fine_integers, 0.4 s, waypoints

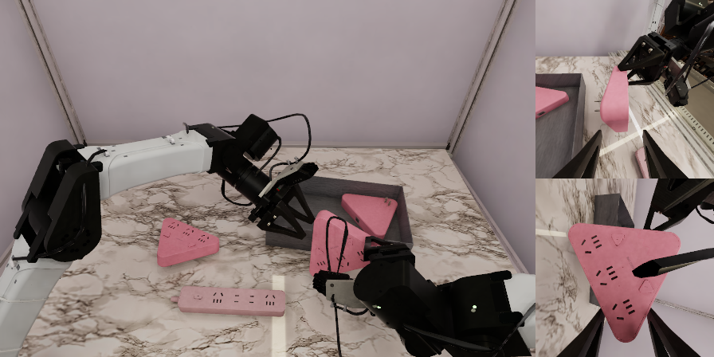R 215 -188 149, 94 8 -34, 34 10 94, 54. L 273 -76 158, -45 -78 -43, -89 41 20, 51. Camera -168 -8 632, 77 0 -64, 1 -100 1
21539,-18817,14853,13480,15755,10339,5386,27342,-7574,15751,12178,-16575,5217,5062

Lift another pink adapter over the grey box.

21578,-18681,15081,13510,15721,10408,1290,26600,-9785,13783,12102,-16460,5213,5104
